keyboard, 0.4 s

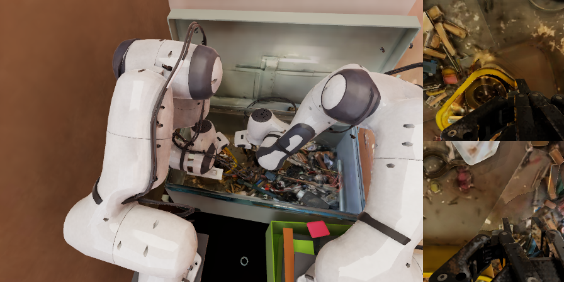R 90 1022 499, -5 100 -3, 61 0 -79, 31. L -93 993 459, 0 100 0, -98 0 19, 0. Camera 1076, -8 85 52, 100 9 0

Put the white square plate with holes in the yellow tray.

R> a6 f11 i1 q1 l1 x1
